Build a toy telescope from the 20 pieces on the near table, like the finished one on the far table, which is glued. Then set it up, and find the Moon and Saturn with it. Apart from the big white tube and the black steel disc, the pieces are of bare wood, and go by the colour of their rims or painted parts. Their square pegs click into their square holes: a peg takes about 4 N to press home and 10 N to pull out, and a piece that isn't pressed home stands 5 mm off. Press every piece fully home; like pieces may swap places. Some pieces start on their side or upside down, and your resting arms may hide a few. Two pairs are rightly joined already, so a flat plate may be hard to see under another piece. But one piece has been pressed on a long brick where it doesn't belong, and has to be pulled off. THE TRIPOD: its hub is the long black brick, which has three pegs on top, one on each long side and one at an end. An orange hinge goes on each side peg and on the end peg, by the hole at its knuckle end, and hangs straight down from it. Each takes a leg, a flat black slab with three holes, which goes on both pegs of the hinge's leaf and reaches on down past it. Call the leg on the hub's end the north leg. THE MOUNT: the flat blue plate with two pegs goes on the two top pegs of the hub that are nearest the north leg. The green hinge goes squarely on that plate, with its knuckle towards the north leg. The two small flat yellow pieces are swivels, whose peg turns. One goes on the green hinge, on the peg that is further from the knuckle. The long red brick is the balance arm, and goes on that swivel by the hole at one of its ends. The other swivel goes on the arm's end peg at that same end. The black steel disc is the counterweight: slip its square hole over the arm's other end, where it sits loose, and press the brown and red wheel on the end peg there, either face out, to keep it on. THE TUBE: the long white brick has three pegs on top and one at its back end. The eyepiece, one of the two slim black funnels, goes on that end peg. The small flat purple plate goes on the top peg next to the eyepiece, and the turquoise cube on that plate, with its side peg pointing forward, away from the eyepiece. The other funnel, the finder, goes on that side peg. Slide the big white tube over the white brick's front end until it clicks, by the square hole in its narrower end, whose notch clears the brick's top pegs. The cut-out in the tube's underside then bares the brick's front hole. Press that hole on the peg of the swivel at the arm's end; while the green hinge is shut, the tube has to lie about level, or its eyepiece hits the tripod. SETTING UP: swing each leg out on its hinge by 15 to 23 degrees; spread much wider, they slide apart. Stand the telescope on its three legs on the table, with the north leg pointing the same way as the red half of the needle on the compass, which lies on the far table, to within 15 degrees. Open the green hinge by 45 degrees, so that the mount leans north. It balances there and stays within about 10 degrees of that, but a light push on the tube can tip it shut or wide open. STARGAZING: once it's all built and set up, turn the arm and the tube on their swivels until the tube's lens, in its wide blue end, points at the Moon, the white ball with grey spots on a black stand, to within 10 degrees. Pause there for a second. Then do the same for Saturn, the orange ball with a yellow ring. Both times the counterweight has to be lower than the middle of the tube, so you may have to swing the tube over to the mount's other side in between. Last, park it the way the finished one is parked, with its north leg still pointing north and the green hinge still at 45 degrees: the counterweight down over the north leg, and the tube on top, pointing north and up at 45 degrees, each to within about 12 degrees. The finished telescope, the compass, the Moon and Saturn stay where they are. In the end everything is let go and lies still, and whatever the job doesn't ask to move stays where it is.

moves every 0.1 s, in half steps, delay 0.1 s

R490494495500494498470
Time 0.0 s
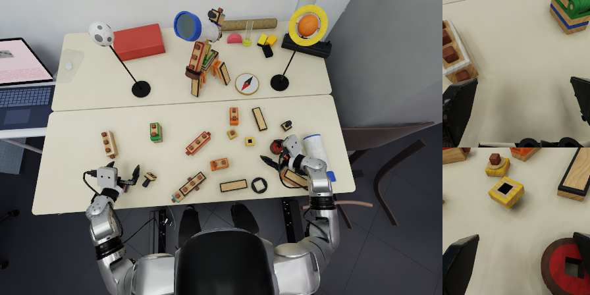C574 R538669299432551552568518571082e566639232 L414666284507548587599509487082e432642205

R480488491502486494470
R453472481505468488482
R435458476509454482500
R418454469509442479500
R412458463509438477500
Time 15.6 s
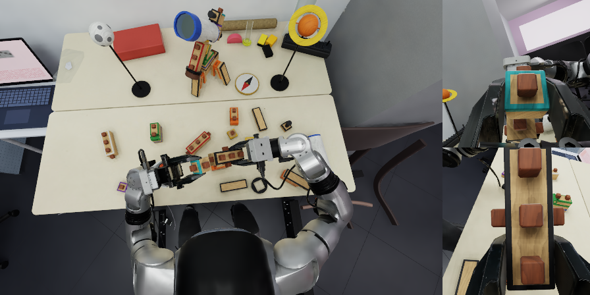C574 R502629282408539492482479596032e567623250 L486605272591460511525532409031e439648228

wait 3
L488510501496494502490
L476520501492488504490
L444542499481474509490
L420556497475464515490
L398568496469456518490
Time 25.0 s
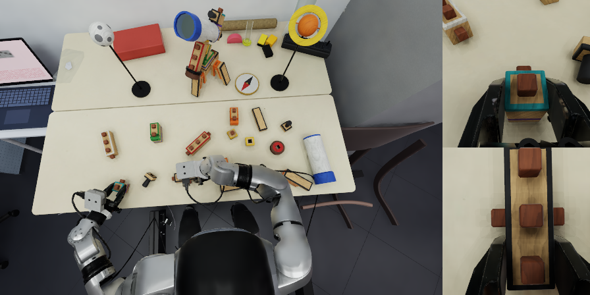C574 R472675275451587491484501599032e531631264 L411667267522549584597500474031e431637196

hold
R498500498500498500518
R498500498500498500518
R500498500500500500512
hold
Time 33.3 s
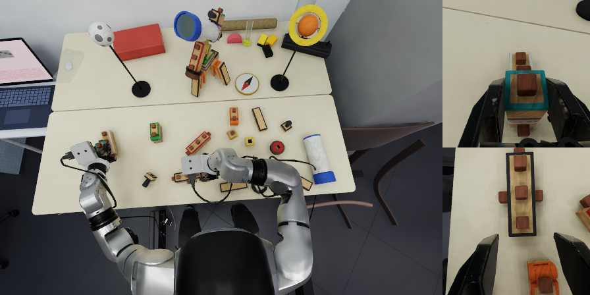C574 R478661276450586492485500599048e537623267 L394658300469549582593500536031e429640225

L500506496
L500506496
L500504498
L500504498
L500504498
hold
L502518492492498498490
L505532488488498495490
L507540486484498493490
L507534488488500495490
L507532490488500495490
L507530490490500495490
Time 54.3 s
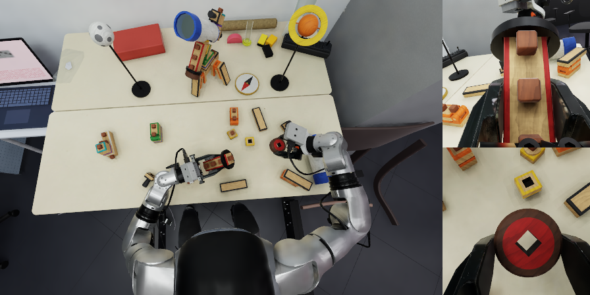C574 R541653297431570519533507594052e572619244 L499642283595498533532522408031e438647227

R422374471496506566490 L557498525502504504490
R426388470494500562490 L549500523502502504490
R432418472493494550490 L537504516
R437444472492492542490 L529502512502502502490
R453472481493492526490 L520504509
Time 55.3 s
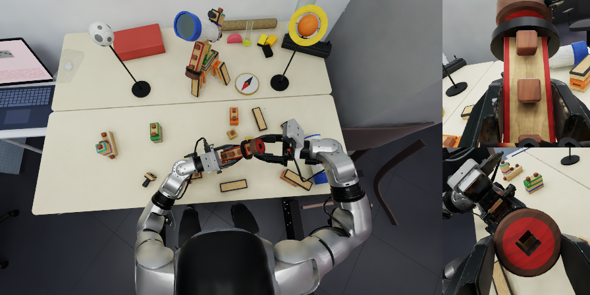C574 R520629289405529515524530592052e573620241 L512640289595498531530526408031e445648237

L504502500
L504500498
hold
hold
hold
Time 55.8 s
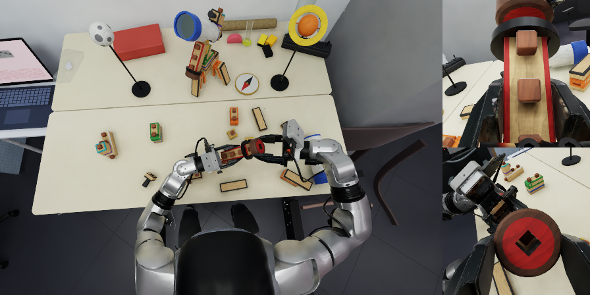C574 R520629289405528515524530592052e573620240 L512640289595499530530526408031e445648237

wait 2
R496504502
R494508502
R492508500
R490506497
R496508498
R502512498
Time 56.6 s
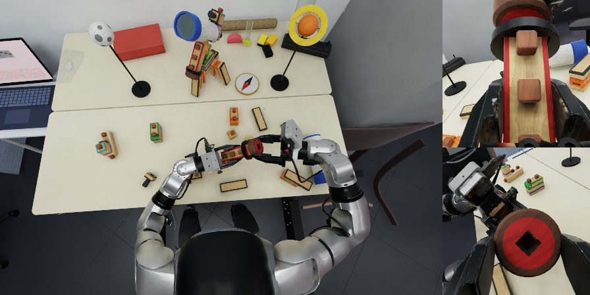C574 R519629289405527516524530592052e573621241 L512640289595499530530526408031e445648237

R500508502
R494504506
R494504504
R496506500
hold
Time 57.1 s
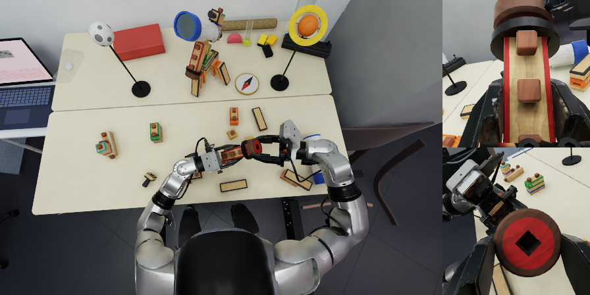C574 R518630289405527515524531592052e573622241 L512640290595499531530526408031e445648237

hold
hold
hold
R502504502
R504506502
R506506504
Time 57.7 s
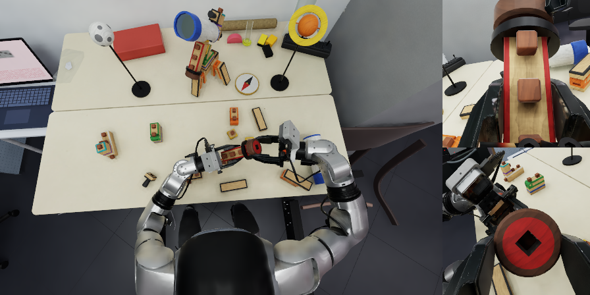C574 R518631289405527515523530592052e573622241 L512640289595499530530526408031e445648237

R508508504
R506506504
R502502502
hold
hold
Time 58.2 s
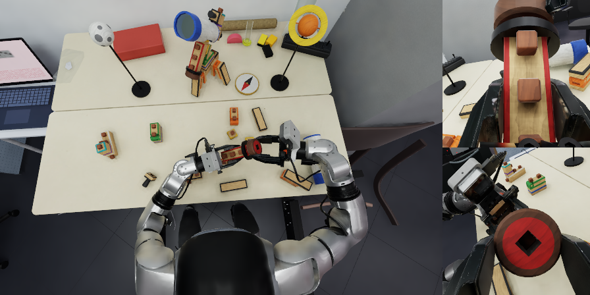C574 R518631289405526514522530593052e573622241 L512641289595499530530526408031e445648237

R504502502
R504502502
R504502502
R504502502
R502502502
hold
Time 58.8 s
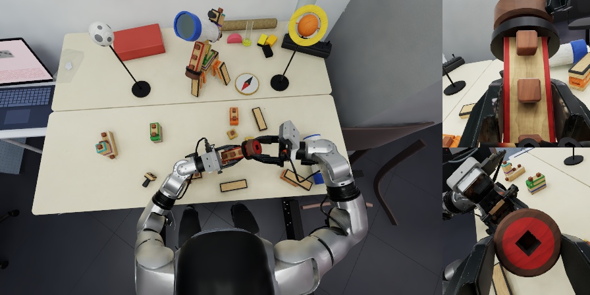C574 R518631289405527514522530593052e573622241 L512641289595499530529526408031e445648237

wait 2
R496514498498500498490 L504484496506502496490
R490524493496498498490 L508472494508504492490
R486530491494498496490 L511464491511506491490
R489528489492498496490 L511466491511506491490
R493524490492498496490 L511466491511506491490
R493522490492498498490 L511466489511506491490
R494516492494498498490 L509474490508506492490
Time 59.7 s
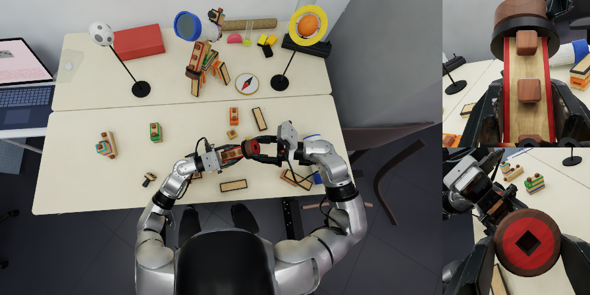C574 R517632289405527515523529593052e573623241 L512641290595499531530525408031e446648237

R496512494496498500490 L506480492506504494490
R496510496 L506484494506504496490
R498506496498498500490 L504490496504502498490
R498504498 L502494498502502498490
R500502500500500500490 L500500500500502500490
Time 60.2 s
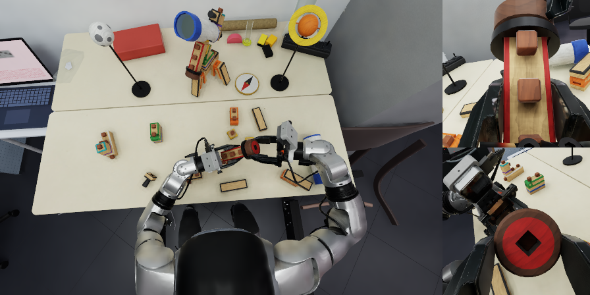C574 R517632289405527515523529593052e573623241 L512641290595499531530525408031e446648237

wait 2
L502496498
R498502498 L502494498
R498502498 L502494498
R498502498 L502494498
L502494498
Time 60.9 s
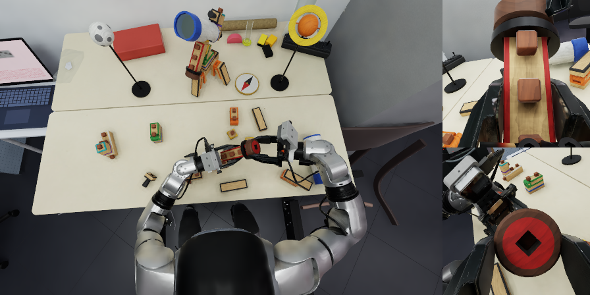C574 R517632289405527516524529593051e573623241 L512641290595500531530525408031e445648237

L502496498
L502496498
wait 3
R496512494494498498490 L506480494506502494490
R495520490490496497490 L511466491511504491490
R493526488488496497490 L515456487515506489490
R493522488488496497490 L515456487515506489490
R493522488490496497490 L515458487515506489490
R493520488490496497490 L515458487515508489490
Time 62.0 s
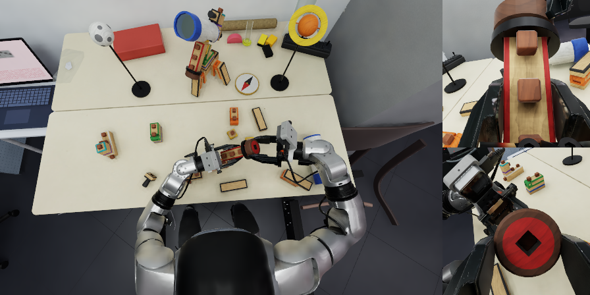C574 R517632289405527515523530593052e572623241 L512641290595500531530525408031e445648237

R496514492494498500490 L511470491511504491490
R496510494 L508478492508504492490
R498506496496498500490 L506482494506502494490
R498504498498498500490 L504486496504502496490
R500502500 L504492498502500498490
R500498500500500500490 L502498498
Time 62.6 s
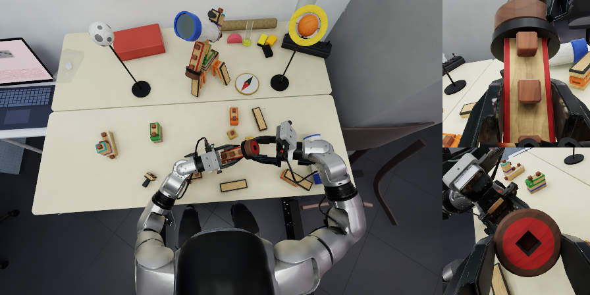C574 R517632289405527514522530593051e572623241 L512641290595500530529526408031e445648237

R502496502 L500502500500500500490
hold
hold
hold
hold
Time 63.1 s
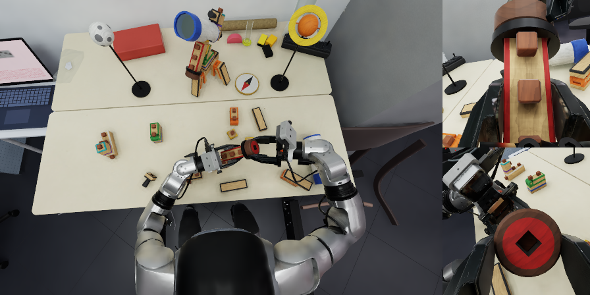C574 R517632289405528514522530593051e572623241 L512641290595500531530526408031e446648237

hold
L500500500500500500517
L500500500500500500517
R498494498 L498512504496498504512
R494486498508496504490 L494526508492494508500
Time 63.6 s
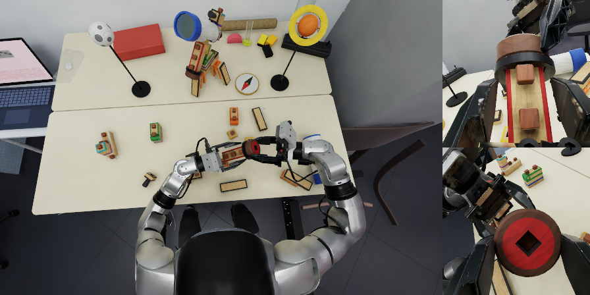C574 R518634289406530515525533591051e572623241 L513637289596495528529529408046e446648238

R496488498506498504490 L494524506492496506500
R496490500504498504490 L496518506496496506500
R498494498 L498510502
L482506495
L467502490
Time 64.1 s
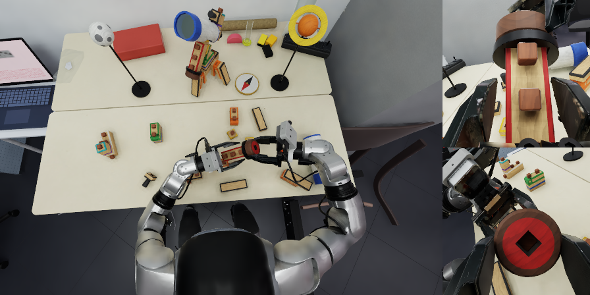C574 R517633289405528514523531592051e572623241 L512640289595498530530526408047e445648236

L427496482500500500500
L399488476498500498500
L380494503486494505500
L380498535477488513500
L421528576462480526500
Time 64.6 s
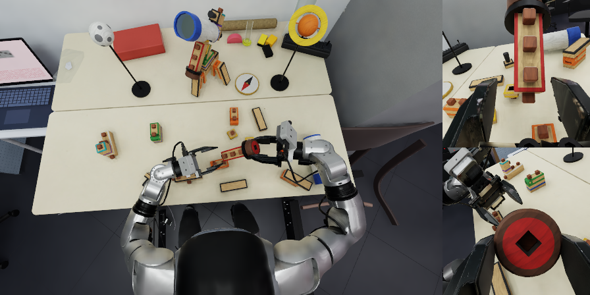C574 R517633289405528514523531592051e572623241 L493643288594507533530522407047e436645231

L464556598452474533500
R508494498500504498490 L515572591454476533500
R516488497502506498490 L538584572460480532500
R537470492502512494490 L557584557470484528500
R555456487502518492490 L565580554476486527500
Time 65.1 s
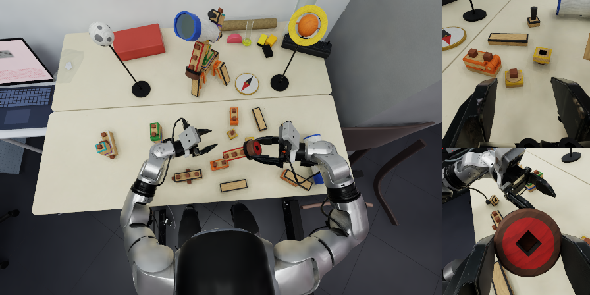C574 R519632288406529517525530592051e573621239 L492653305585535539541504409047e439639244

R557450487504520492490 L558570541485490521500
R547452489506516494490 L544560533489492517500
R528462494506510496490 L525540521495494510500
R520474497504508498490 L515522517500498506500
R508486498 L505508510
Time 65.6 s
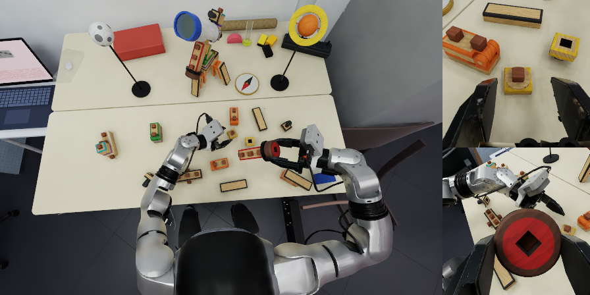C574 R529624286410533528537527589051e577614232 L503666312577549540546499411047e451639253

R506494502 L504498508
R504498502 L504494504
R504502504 L504492504
R504502504 L504490504
R504502504 L504490504
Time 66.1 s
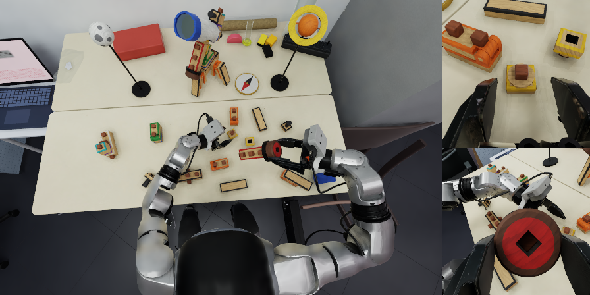C574 R529623285410532528537527589051e578614231 L504667313577550540547499412047e452639253

R504502502 L502494502
L502496502
hold
hold
hold
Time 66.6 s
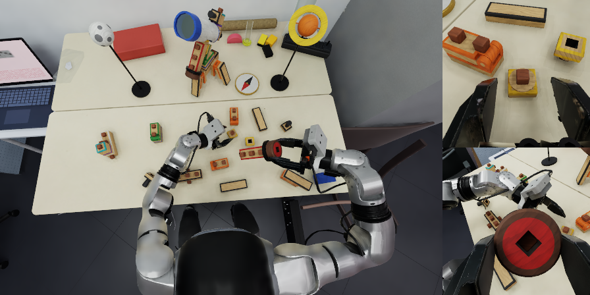C574 R529623285410533529538527589051e578614231 L504666313577550540546500411047e452638254

hold
L512520507
L525538513
L527544516
L517540513
L508528508
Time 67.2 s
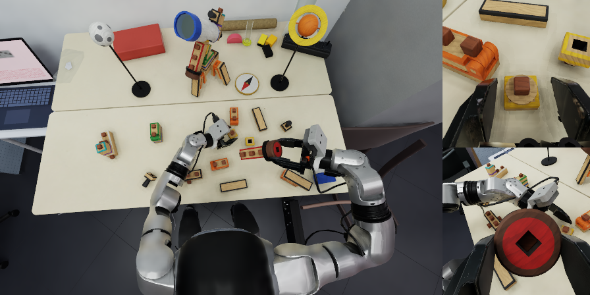C574 R530623285410533529538527589051e578614231 L509671315577549540546500411047e457638255

L504518504
L500510502500498502492
L500504500500500502492
L502502500500500502495
hold
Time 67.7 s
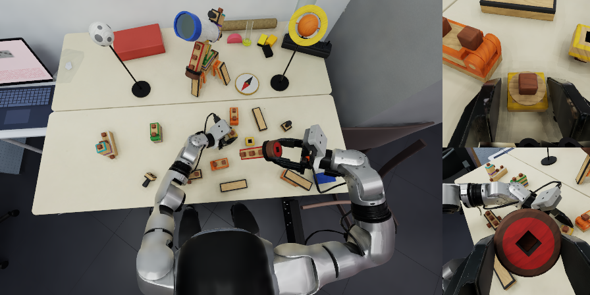C574 R530623286410533529538527589051e578614231 L509674316577550541547500412040e460638256

hold
hold
L500502498500500500480
L500500498500500500480
L500500500500500500489
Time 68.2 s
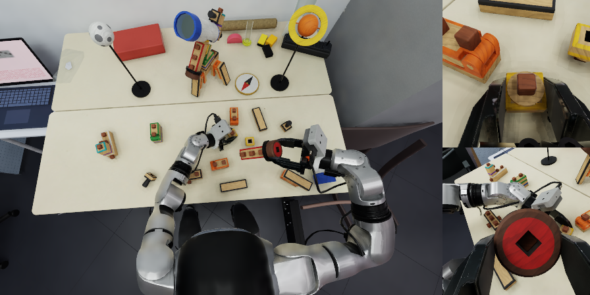C574 R530623286410533529538527589051e578614231 L509674316576550541547501412031e460638256

L500500498500500500489
L500502498500500500489
L500500500
hold
hold
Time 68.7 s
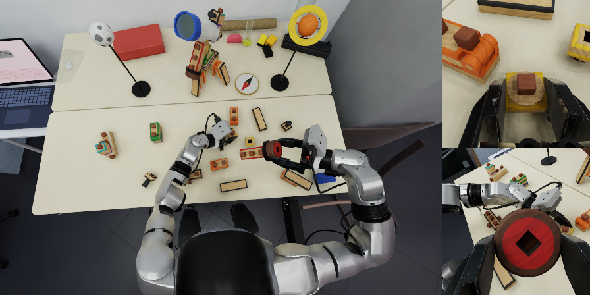C574 R530623286410533529538527589051e578614231 L509674316576550541547501412031e460638256

hold
L498492500
L496486498500500498490
L489456489505502488490
L483434483507504478490
L470398470514508461490
L466374460521512447490
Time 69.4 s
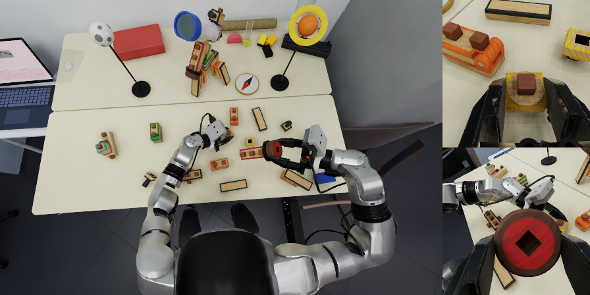C574 R530623286410533529538527589051e578614231 L505666313581542541545500411031e453640252

L455360453526512439490
L455350453530512436490
R496498502498498504490 L456364459529510444490
R492496504495496510490 L458380466525508449490
R482492507491492523490 L456388465523508451490
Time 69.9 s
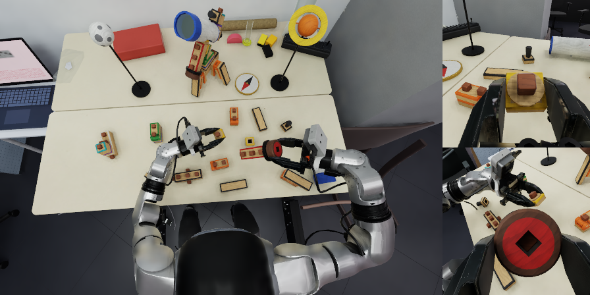C574 R530623286410532529538527589051e577614232 L496643305592504538538499408031e443644243

R471490510484490535490 L450388463523508451490
R463486514479488545490 L444384459525510447490
R461488514475486551490 L442380457525510447490
R459488512475484551490 L442382457525510445490
R461486512477484551490 L445386455523508447490
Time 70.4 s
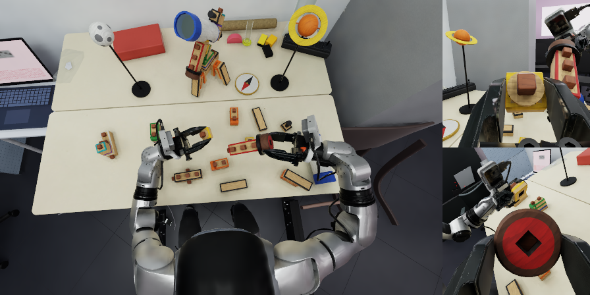C574 R523620290402508521522545587052e574620239 L487621297589466529532502405031e441645239

R463484512479486545490 L450402461521508453490
R465484510481486543490 L458416464518508459490
R465482508484486541490 L475440477514506469490
R465480508483486543490 L489454483511504477490
R463478510483484547490 L497474490507502486490
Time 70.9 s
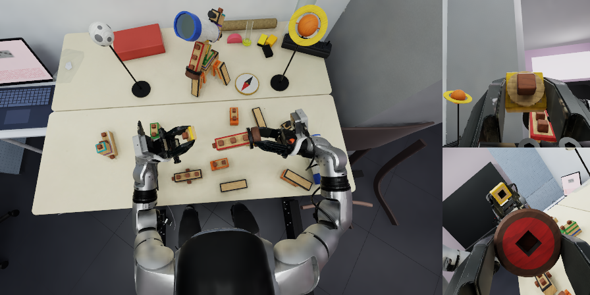C574 R517617293404478515498560580051e567628245 L480603290576438518527506404031e443646239

R461476512483484549490 L496486494502500492490
R461478512483484547490 L496494498
R465478510485484543490 L496496498
R470480506488486535490 L496498498
R474480502490488529490 L496498498
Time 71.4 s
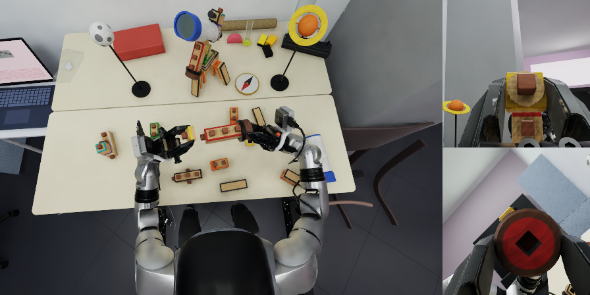C574 R510614297415450513472565570051e559635250 L480600289574435516527507404031e444647239

R478482497495490522490
R482484497499490516490
R484486495501492510490
R488486491502492506490
R489488489502492504490
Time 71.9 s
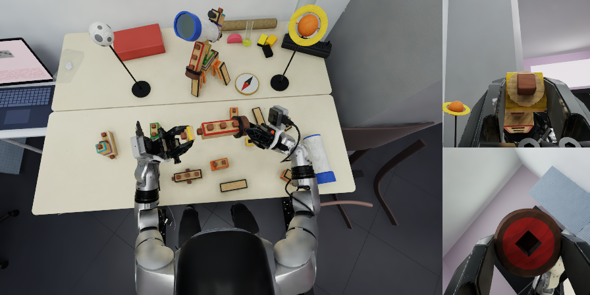C574 R508613299421440514463565567051e555636252 L480600289573434516527507404031e444647239

R489488489504492504490
R489490489504494502490
R490492491504494502490
R494492494
R496496498
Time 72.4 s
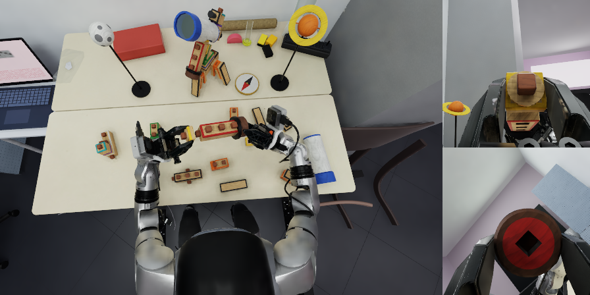C574 R507612298421439511460563566051e555636252 L479600289573434516527507404031e444647239

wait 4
L502504500
L504506500
L508504502
L512502503
L510508505
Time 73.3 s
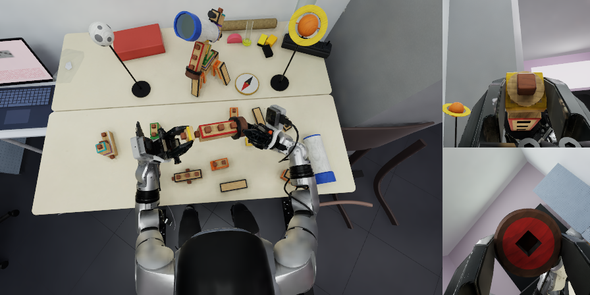C574 R507611298422439510460563566051e554636252 L480600289572433516527506404031e444647239

L506512506
L508508502
L512504497
L512502499
L510502503
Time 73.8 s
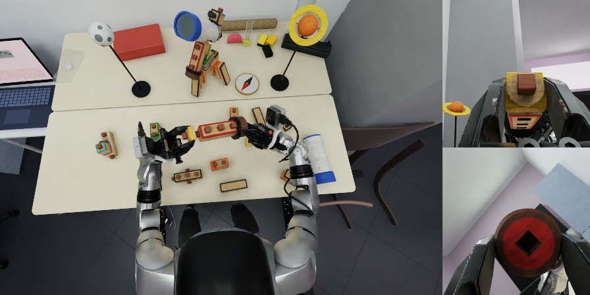C574 R507611298422439510460563566051e554636252 L480601289572433516528506404031e445647239

L506504506
L506506504
L506506502
L506504502
L506504502
L506504502
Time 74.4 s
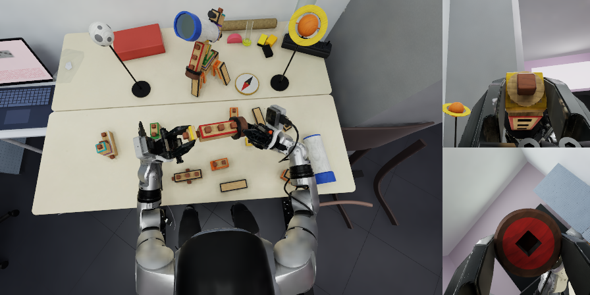C574 R507611298422439510460563566051e554636252 L480601289572433516528506404031e445647239

L504504500
hold
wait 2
R496498496500498500490 L510506503500500502490
R492498494500496500490 L520514503498502504490
R490496491500494500490 L526516505498502506490
